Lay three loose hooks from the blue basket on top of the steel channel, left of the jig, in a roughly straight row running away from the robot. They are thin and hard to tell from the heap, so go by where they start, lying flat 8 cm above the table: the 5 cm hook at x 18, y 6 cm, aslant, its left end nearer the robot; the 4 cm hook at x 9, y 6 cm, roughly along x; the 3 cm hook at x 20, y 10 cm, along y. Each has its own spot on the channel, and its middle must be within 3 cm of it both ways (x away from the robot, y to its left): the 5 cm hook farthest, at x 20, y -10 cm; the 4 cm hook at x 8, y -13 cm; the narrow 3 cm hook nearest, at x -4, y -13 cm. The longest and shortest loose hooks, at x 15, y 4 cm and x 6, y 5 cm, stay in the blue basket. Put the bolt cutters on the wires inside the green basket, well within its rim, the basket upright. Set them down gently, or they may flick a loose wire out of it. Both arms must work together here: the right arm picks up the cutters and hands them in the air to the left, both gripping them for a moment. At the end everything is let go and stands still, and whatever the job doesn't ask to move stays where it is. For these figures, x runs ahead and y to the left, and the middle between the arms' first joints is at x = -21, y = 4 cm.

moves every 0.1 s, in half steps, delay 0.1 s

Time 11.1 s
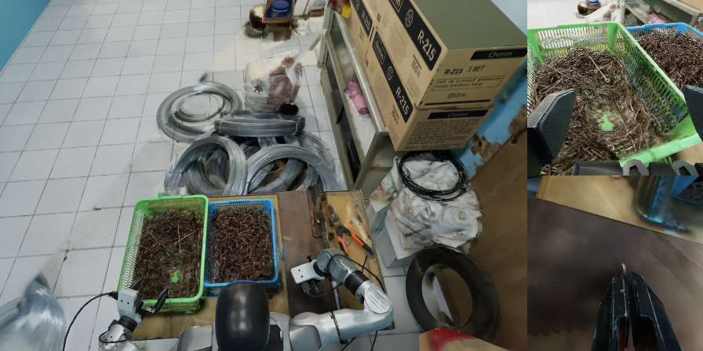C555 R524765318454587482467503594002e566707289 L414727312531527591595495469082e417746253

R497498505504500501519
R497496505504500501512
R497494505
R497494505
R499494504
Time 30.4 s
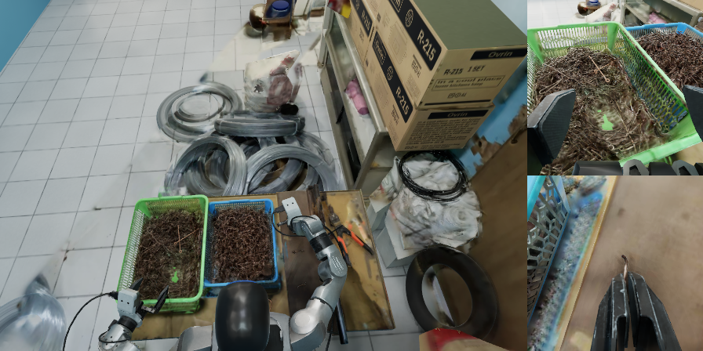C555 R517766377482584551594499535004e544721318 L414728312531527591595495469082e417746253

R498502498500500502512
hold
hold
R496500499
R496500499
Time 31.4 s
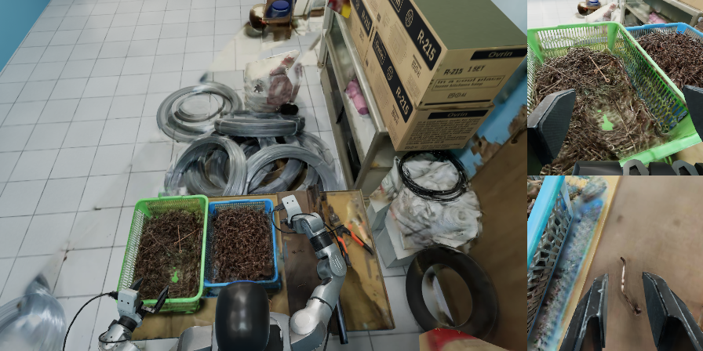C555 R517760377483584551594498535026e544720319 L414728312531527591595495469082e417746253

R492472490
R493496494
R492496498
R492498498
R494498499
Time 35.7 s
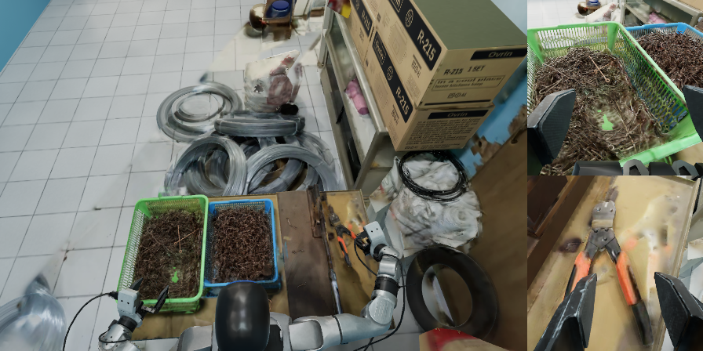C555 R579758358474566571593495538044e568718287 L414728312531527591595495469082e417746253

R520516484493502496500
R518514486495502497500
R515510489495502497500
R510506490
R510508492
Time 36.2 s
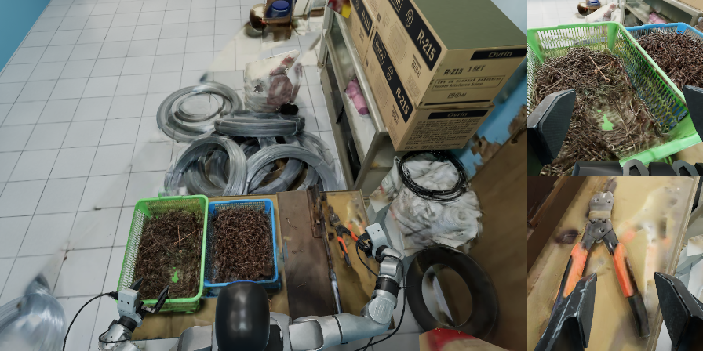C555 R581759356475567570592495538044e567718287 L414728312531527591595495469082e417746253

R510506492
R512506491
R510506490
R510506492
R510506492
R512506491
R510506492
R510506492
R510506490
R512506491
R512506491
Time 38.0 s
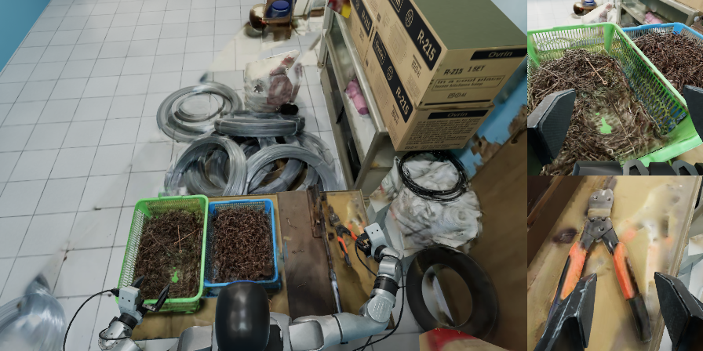C555 R581761357475568569592495538044e567720288 L416727314535528590594495465082e416746254

R522538495494506490500 L518496527500516502500e487484503
R520538494496506491500 L520496529500518502500e485480501
R519536496495506493500 L522496528500518500500
R515530495495504495500 L522494528502518500500
R516524491495504495500 L522494528500516502500
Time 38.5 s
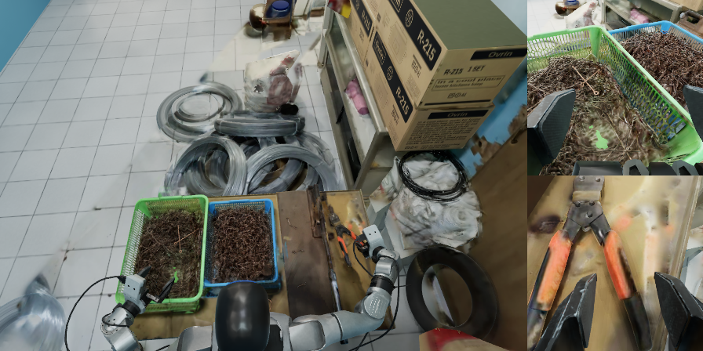C555 R583768359480569569593492535044e566724291 L419727320544529585589496455082e413743257

R513524489495502495500 L520494529500516502500
R508524492 L520496527500516502500
R510520490 L515498522500514500500
R512516492 L518496521500514502500
R510514492 L519494523500514502500
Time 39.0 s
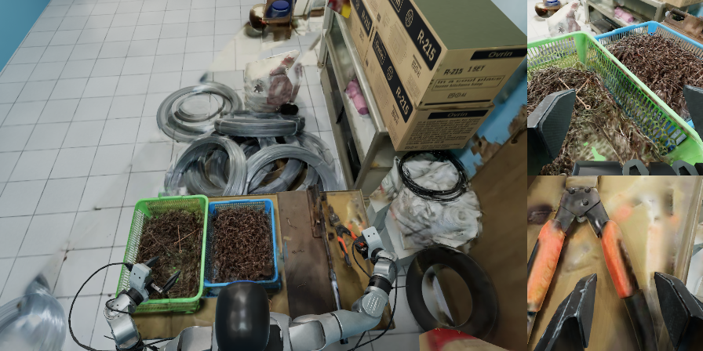C555 R583772358481570569593492535044e565726292 L423726326553530579584497445082e410741262

R510516490 L521494525499516504500
R509516490 L520494527499518504500
R511516488 L516496518502512502500
R508512492 L517496516502514502500
R508510492 L521494517499516504500
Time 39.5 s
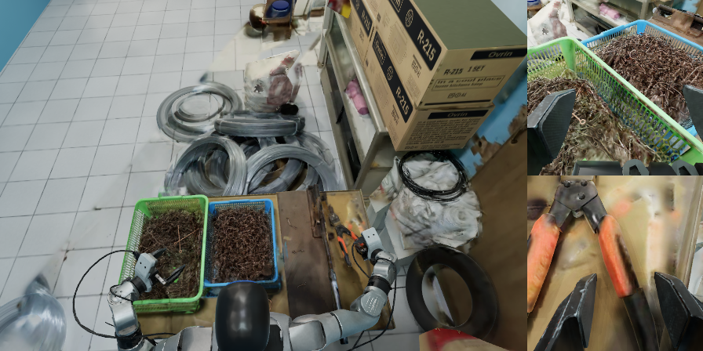C555 R584774359481570569594491534044e564727292 L427726331561532573577498437082e408738267

R508508492 L526492522499518506500
R509508490 L524492520499516504500
R509508490497500497460 L525494518499516504493
R506508491497500497460 L525492518499518506493
R509508490497500497470 L529492519499520506500
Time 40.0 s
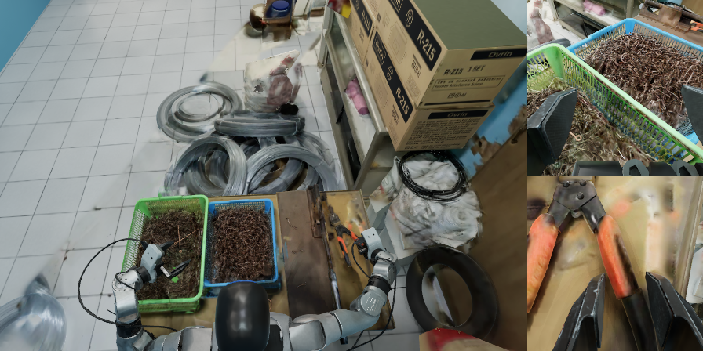C555 R583774359481570569593491535025e564727293 L432725335567536565570500428078e406734271

R510508490495502497480 L523492516499516504500
R507508489494500499480 L526492512499516504495
R507508489494502499480 L528490513499518506495
R507508489 L530490513498520508500
R506508491 L522492511499516506500
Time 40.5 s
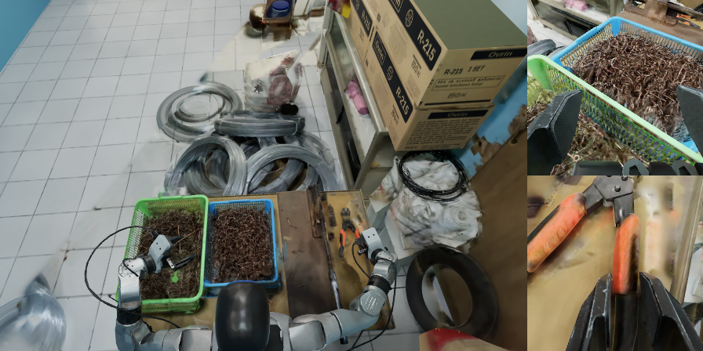C555 R584774359482570569593490535020e564727293 L438724339573540555560501420072e405729277

R507508489 L522494509497516505494
R507508489 L526492510496518507494
R507508489 L530490511498520508500
R507508489 L523494507499514506500
R507496489 L518496504497512505494
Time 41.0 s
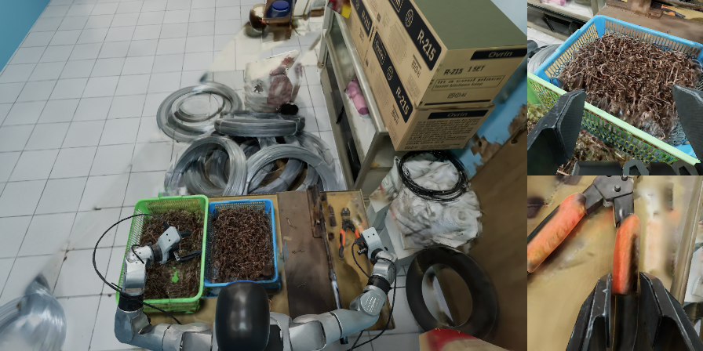C555 R584774359482570569593490534020e564727293 L443723341577546544548502413066e405723283

R507484489 L518492504499512506494
R504474491 L519488506499512506500
R505466497 L519492506498512508500
R504464501 L517494506499510506500
R503458505508502502490 L513496505499508504494
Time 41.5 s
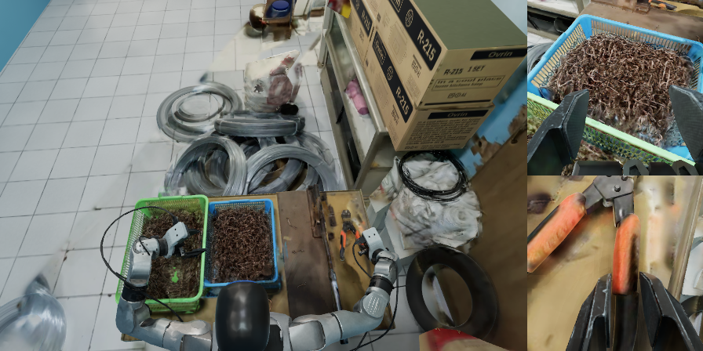C555 R584772356482573566593492535020e565724291 L448723342579551535539502408060e406719288

R503454505508502502490 L513494505499508504494e504482511
R503452505507504504490 L513490505499508504500e504480511
R503450507509504504490 L516490504499508504500
R503452505507504504490 L516490504500508502500
R503450505507504504490 L516488504502510502500
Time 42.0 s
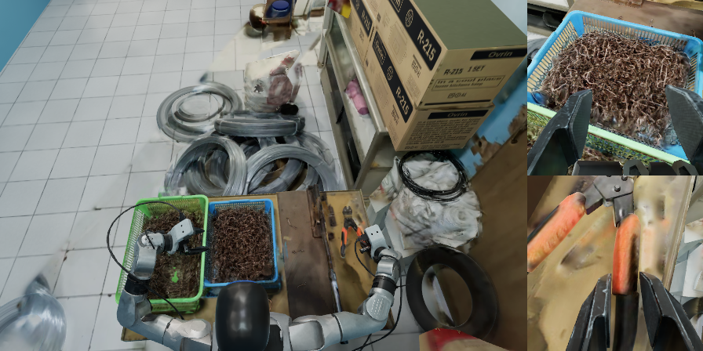C555 R583765356481572567594494533020e567720289 L451723343578555529534501406055e407717291

R503450505507504504490 L513488505502508502500
R503450505509504504490 L513488505501508504495
R503450505509506504490 L513488505501508504495
R503450505509506504490 L511488505502506502500
R503450505510504502490 L509488504502506502500e505482507
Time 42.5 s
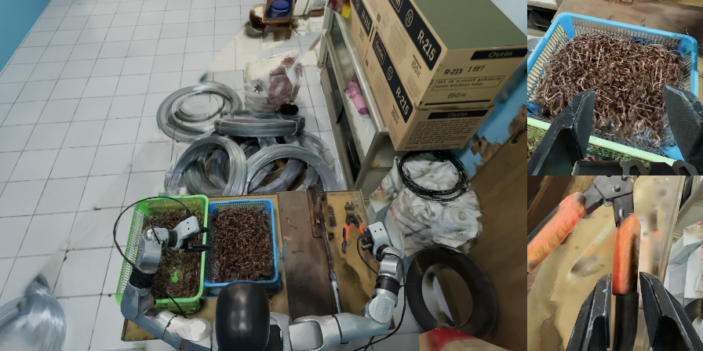C555 R583758356480570569595497530020e567716287 L454723343578558522527500404051e409715295

R503454505510504502490 L509488504502506502500e503480505
R503458505508504502490 L512488503502506500500
R503458507508504502490 L512488503502506500500
R503460507508504502490e501496496 L512484503504506499500
R503462505508502502490e501496496 L511484505504506499500
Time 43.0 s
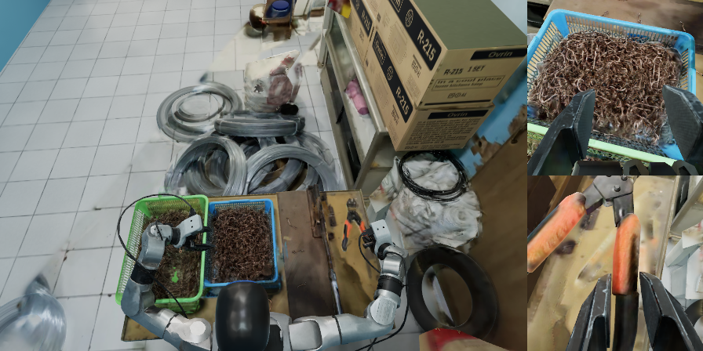C555 R582752356480568571596500528020e568713285 L455723344577561518524498403050e410713296

R507468506506502499490 L507486504504504501500
R505470503506502499490 L507484504506504501500e502482500
R507470504507502497490 L507484504506504501500e502482498
R505468503506502499490 L510484500504504499500
R503468507508502500490 L510486502
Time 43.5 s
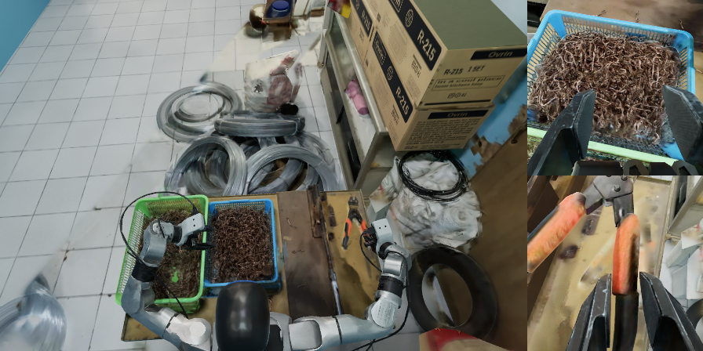C555 R583750356480567572597501526020e568713285 L456723344576563516522498402050e411711297

R503468505508502500490 L510484502505504497500
R503468507508502500490 L512482503504506499500
R505468507506502499490 L510482502504506499500
R505470505506502499490 L507482504506504499500
R505470505507502497490 L507484504506504499500
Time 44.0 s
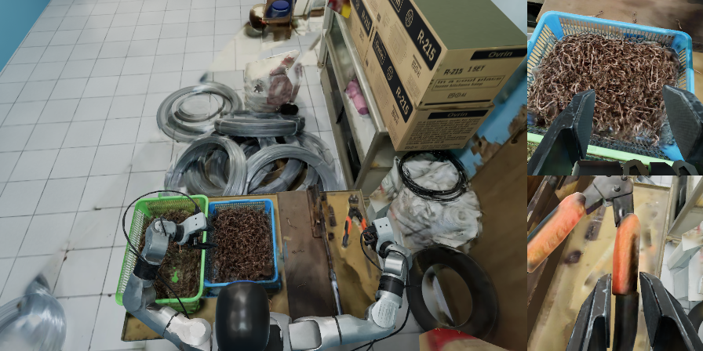C555 R582747356480566573597502525020e568712285 L457723344576563514520497402050e411711298

R505474503506502499490 L510482502506504499500e504482501
R503470505508502500490 L510482502506504499500e504480499
R505468505508502500490 L510484500
R503470505506500499490 L510486502502504498500
R503474507506500499490 L505482503
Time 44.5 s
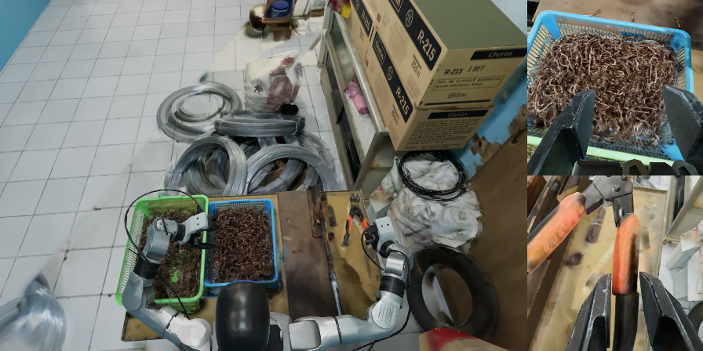C555 R582745356480565573597503524020e568710284 L458723344576564512518497402050e412709298

R505478505507500497490 L505482503505502497500
R508484502 L503484503507502497500
R508484502 L506482501507502497500
R505478505507500497490 L505482503507502497500
R505476507507500497490 L505482503507502497500
